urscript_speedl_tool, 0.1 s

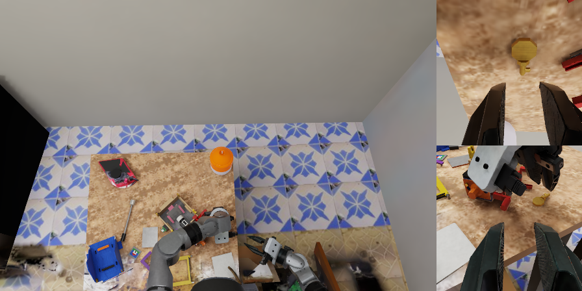R 120 1054 157, -86 25 45, 46 0 89, 21. L 14 1103 265, -6 91 41, -99 0 -14, 24. Camera 1146, 1 90 44, 100 -2 0

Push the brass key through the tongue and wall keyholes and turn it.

speedl(in_tool([0.000, 0.000, 0.000, 0.00, 0.00, 0.00]), a=5) # right
rq_move(189) # right
speedl(in_tool([-0.003, 0.007, 0.041, -0.04, 0.07, -0.12]), a=5) # left
rq_move(181) # left
